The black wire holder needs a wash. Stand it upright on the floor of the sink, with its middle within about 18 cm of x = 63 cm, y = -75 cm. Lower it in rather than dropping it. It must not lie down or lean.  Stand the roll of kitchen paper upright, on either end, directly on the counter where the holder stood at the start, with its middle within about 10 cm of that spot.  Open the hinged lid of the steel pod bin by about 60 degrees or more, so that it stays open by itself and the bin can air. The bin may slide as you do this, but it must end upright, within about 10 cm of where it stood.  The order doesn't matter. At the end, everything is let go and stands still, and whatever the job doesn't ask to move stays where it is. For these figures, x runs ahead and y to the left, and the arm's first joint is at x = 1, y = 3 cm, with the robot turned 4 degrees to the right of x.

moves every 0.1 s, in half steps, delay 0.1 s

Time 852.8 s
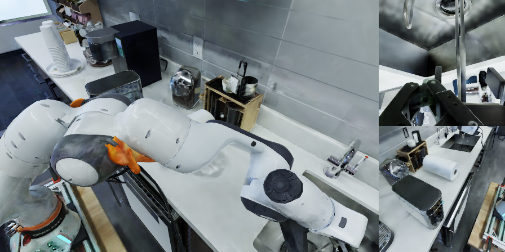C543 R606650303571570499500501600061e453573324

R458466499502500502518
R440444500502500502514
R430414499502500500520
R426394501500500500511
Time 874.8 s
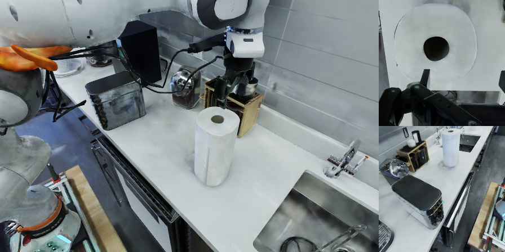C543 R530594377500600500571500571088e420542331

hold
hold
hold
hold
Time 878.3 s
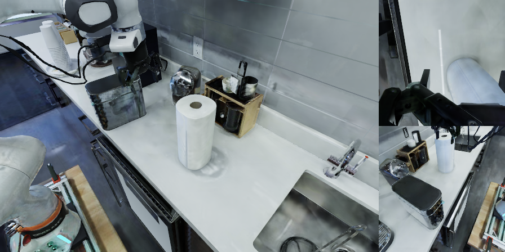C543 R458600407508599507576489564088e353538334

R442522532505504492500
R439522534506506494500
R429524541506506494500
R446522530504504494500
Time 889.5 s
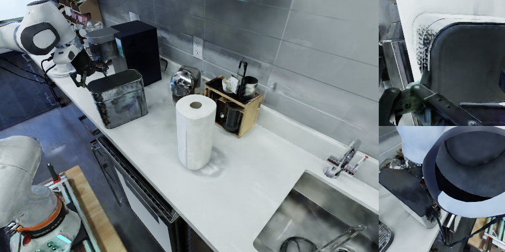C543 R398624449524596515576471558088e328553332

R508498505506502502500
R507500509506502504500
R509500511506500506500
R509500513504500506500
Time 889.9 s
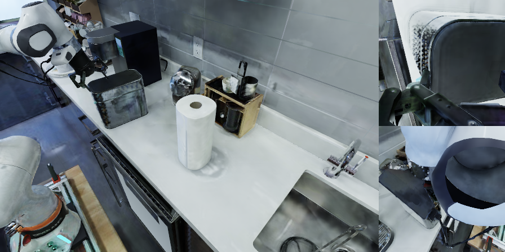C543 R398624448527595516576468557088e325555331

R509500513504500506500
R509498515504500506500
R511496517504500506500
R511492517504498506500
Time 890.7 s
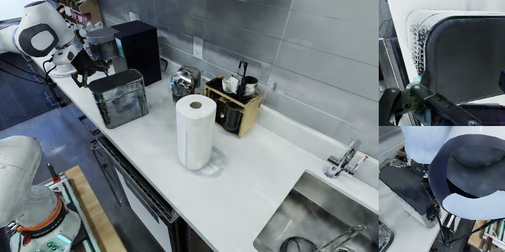C543 R401623448528595517576468556088e325555332

R505484520504496506500
R503486520502496506500
R503486518502496506500
R503486518502496506500
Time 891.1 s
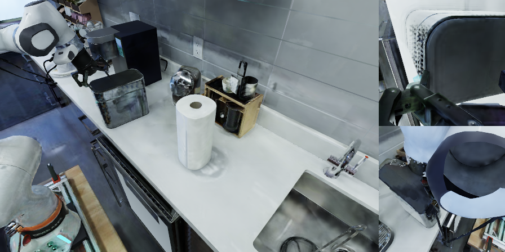C543 R401623449528595517577467555088e326555332

R501488518502496506500
R501490516502496506500
R499494512502496506500
R496498506500496506500
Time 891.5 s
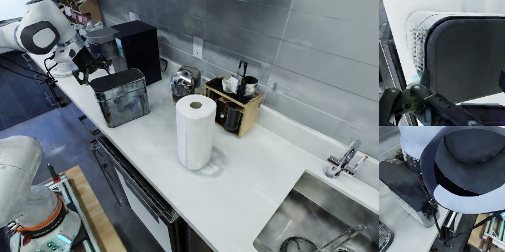C543 R402621451527595518577468556088e327554333

R494500502
R494502498
R494502498
R496502496
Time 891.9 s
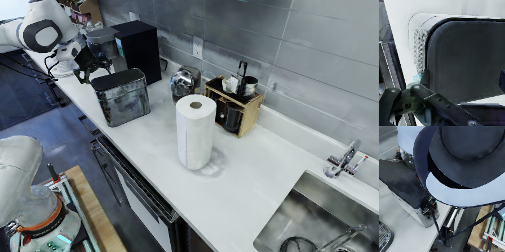C543 R402621452525595518576469557088e328553334

R496502494
R498502494
R498502494
R498502494
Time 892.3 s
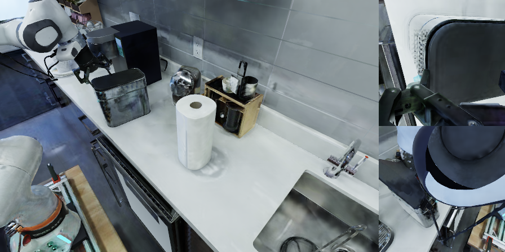C543 R401621452524595518576470557088e328553334

R498502494
R500502496
R500500496
hold
hold
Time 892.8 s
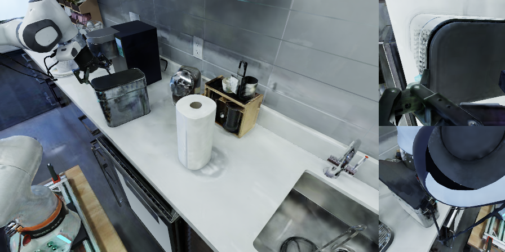C543 R401621451524595518576470557088e328553334

hold
hold
hold
hold
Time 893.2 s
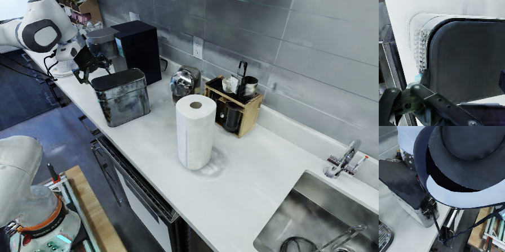C543 R401621451525595518576470557088e328553334

R494500496502500498500
R487498491
R483490489513500483500
R483484487522500471500
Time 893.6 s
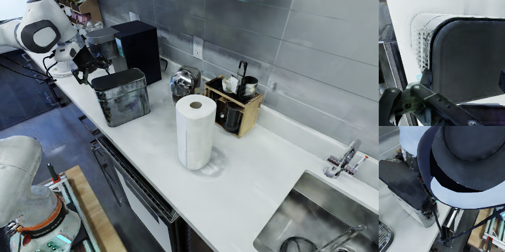C543 R400621450525595518576469557088e326554332

R485482487529502458500
R491484485533504452500
R499484486536506450500
R505486488536508450500
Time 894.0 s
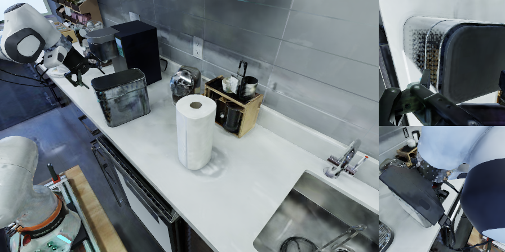C543 R396618449540586532568449553088e318564322

R511492493525508464500
R514496497516508475500
R514498503511506487500
R511500509509504493500
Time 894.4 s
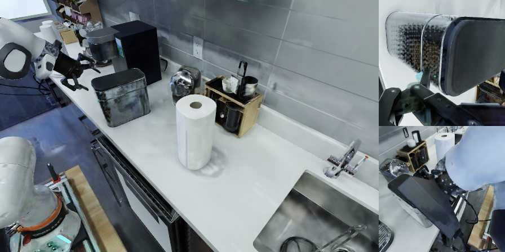C543 R396617447552577538560436547088e311573315

R505504512506504496500
R503506512
R499506512
R501506510
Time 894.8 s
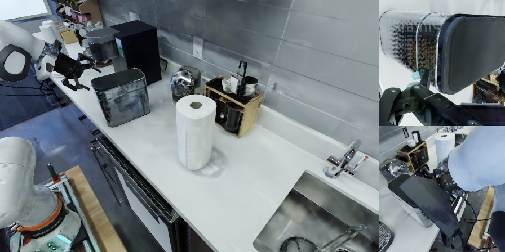C543 R397616447554575540560433545088e310575315

R502504506
R502502504
hold
hold
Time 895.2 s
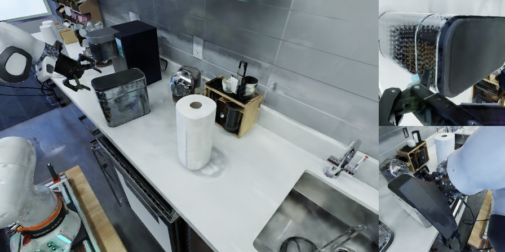C543 R397617448555574540560432543088e310575315

hold
R498500504
R498500504
hold
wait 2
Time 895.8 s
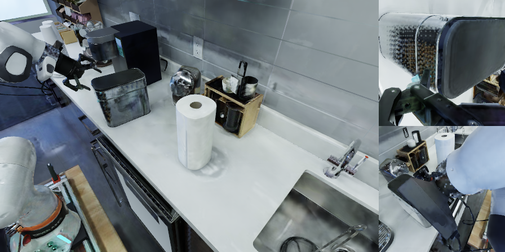C543 R397617448554574540560433544088e310575315

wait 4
R504502500
R508504503
R515506509
R521506514
R525504518
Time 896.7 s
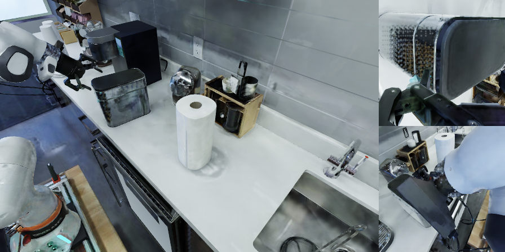C543 R399618449555574540560433543088e311574317

R525498520
R519486517
R513476515
R507462511498494498500
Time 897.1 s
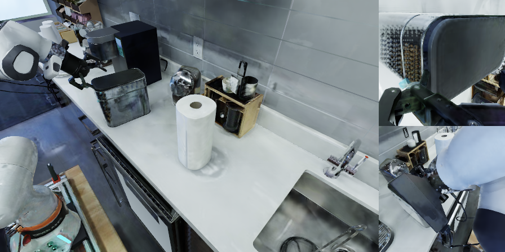C543 R402617451555574539561432542088e311573320

R508450507500494498500
R510436505500494496500
R512428505500496496500
R518418507500496494500
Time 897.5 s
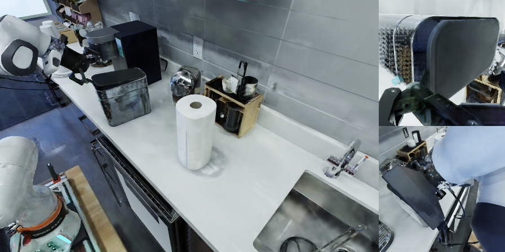C543 R403611453556572541559431541088e312571322

R521412510500498494500
R531404514501498492500
R539398519501498492500
R548396525501498490500
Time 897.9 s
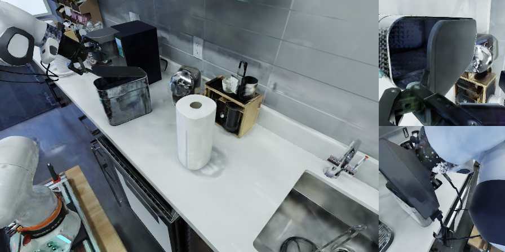C543 R406599455558569543557428539088e313570324

R554396530501498490500
R560400536501498492500
R565404541503498492500
R571410547503496492500
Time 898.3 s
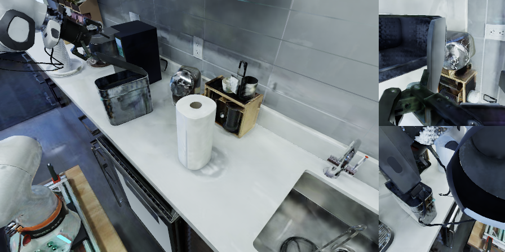C543 R413584460562564545553423536088e315568331

R576414553503496490500
R571430551503494490500
R561446546501494492500
R545464541500494494500
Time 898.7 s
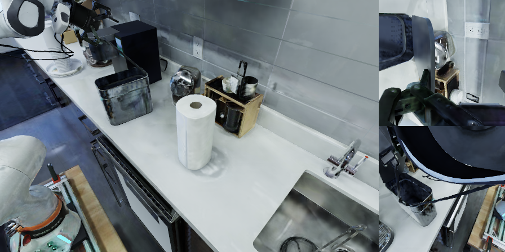C543 R424572467565560547550420533088e319563340

R534474534498496494500
R524482530498496494500
R518486525498496494500
R515490521498494494500
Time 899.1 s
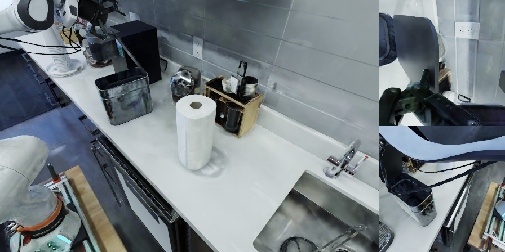C543 R431568471566558548548419532088e323561345

R513490519498494496500
R511492519498494496500
R511492519498494496500
R511492519498496496500
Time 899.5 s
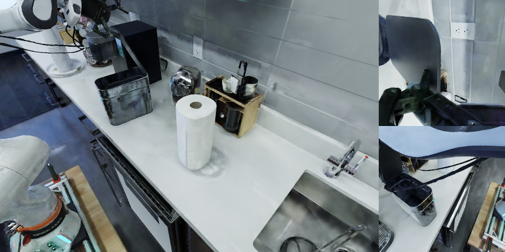C543 R433567473567557548547418532088e325560348

R507494515498496496500
R503496510498496498500
R499498508496496498500
R497500508496494498500
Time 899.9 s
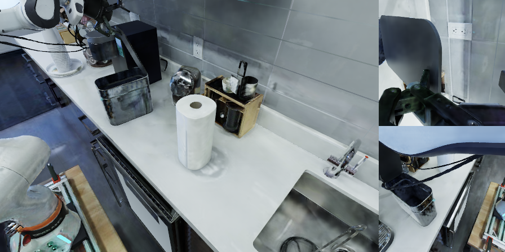C543 R435566475567556548546417531088e326560349

R498500506496496498500
R496500506496496498500
R498500506
R498500504
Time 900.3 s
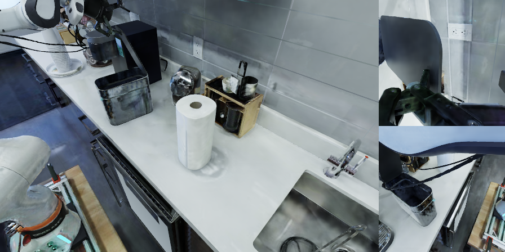C543 R434566475567556549546417533088e326559349

hold
hold
hold
hold
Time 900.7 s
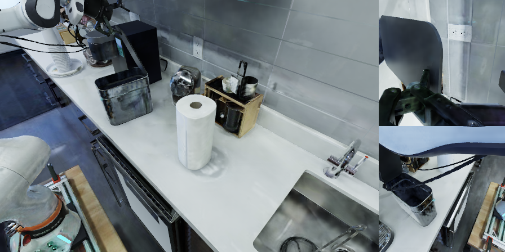C543 R434566476567556549545417534088e326559348

R481496485
R462490469
R443488448498500506500
R435488429493500510500
R439492420491502511500
R449498420491504509500
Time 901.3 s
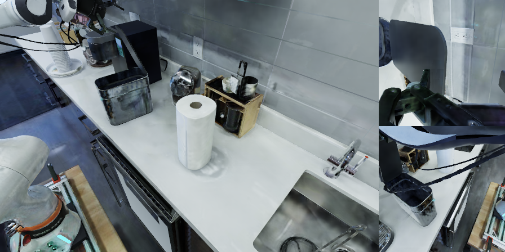C543 R428564473564558550547419535088e324559345

R463502429493504508500
R474506436494506506500
R480508440494506506500
R484508445494506504500
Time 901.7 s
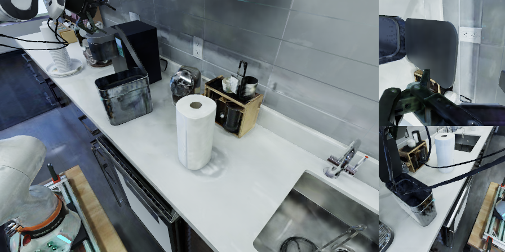C543 R422563467561563548550422538088e323559339

R484506449494504504500
R483506451494504504500
R483506451494504504500
R483506451494504504500
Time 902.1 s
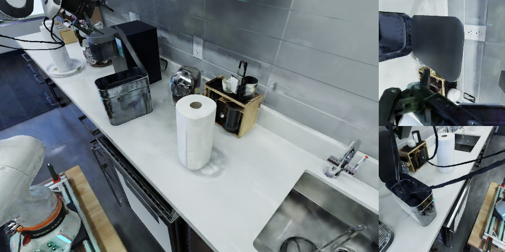C543 R421563464560565547552424539088e322559337

R485506455496504504500
R489506459
R491506463
R492506465
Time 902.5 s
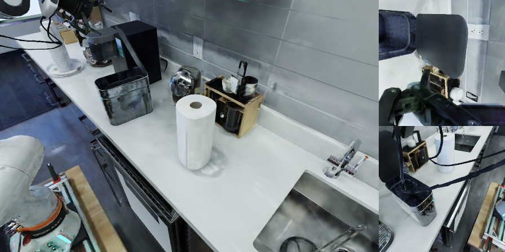C543 R419563462559566546553425540088e322559335

R492506467
R494504472
R495502480
R499502490
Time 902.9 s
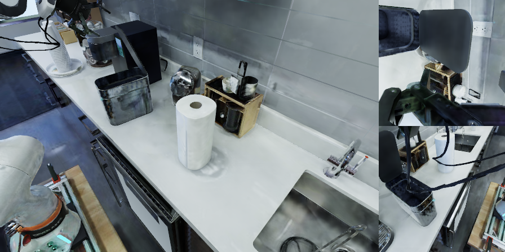C543 R418563458559567545554426540088e320561334

hold
hold
R502500504
R502500504
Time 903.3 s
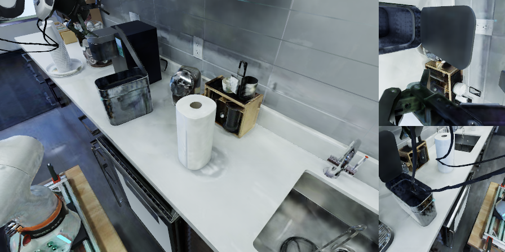C543 R419564457560567544554426539088e319561333

R502498504
R502498504
R502498504
R502498504
R502498504
R502498504
R502498504
R502498504
R500498506
R500498506
R498500504
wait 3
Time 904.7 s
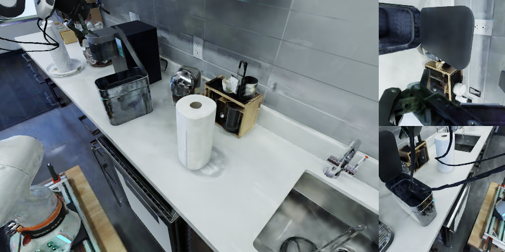C543 R419563457560567544554426539088e320561333

R506504494498500502500
R513508489496500504500
R532516470493500508500
R550522451489500511500
R565526436487498515493
R571530429487498519493
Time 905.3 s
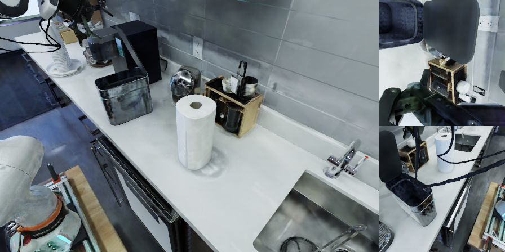C543 R424565453557571541557430542086e322558333

R571534429487498519494
R546528449491498515500
R542530451491498513500
R542530447489498515500
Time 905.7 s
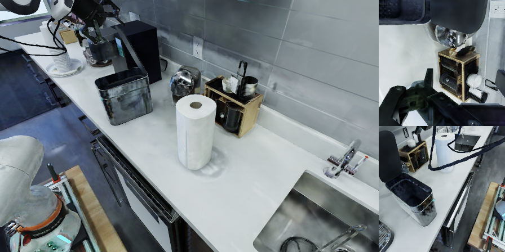C543 R434568445552577537563437545080e326554333

R551534435487498515500
R544528445491498513500
R548528443491498513495
R552532441489498515495
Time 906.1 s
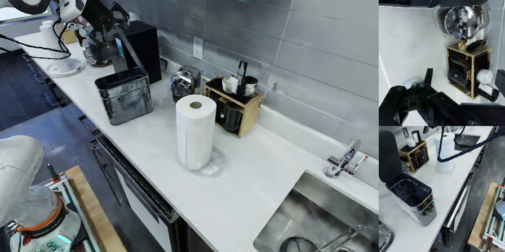C543 R441572438546582533567443548080e331550333

R557534434487498517500
R546528447489498513500
R548528445489498513500
R550528443489498515500
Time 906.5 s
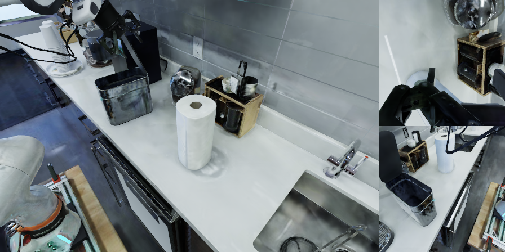C543 R450576429539587529571451551075e336546333

R557528436487498517500
R546522449491498513500
R548520451491498515500
R548522447489496515500
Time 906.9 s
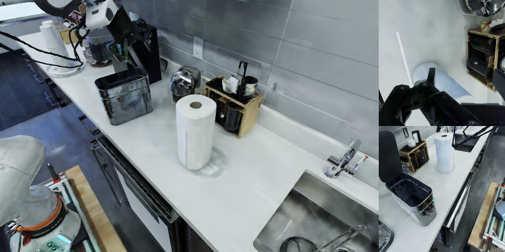C543 R458580421533591524574459553075e342543334

R554524440487496517500
R543520453489498513500
R547520453489498515500
R548522449489498515500
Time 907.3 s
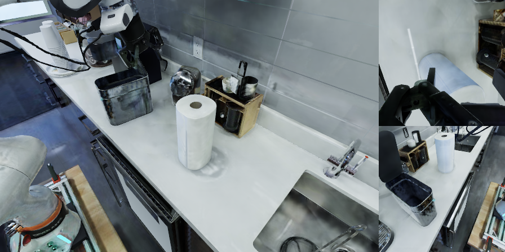C543 R467583413526595519577468555075e350539335

R554524442487498517500
R543518453491496515500
R547520453491496515500
R550522451489496517500
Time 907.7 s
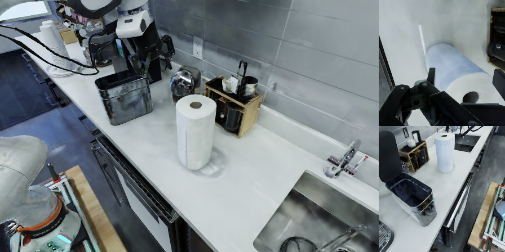C543 R476587404519597513579477557075e360536337

R554524444487498517500
R543518457491498515500
R545522457491496515500
R543522457491496515500
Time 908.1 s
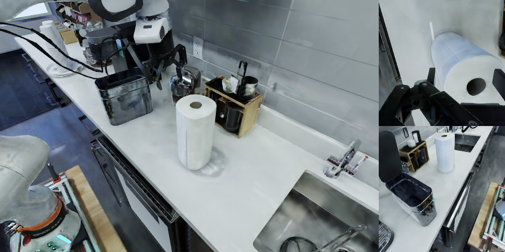C543 R484591396511599508581486558075e370534337

R541524457491496515500
R535520464493496514500
R528520472493496512500
R520516477493498510500
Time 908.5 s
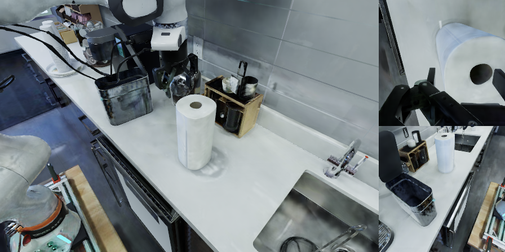C543 R490594390506600504581493558075e378533336

R513514483493498508500
R507510484496498506500
R505510488496498506500
R503508488496498504500
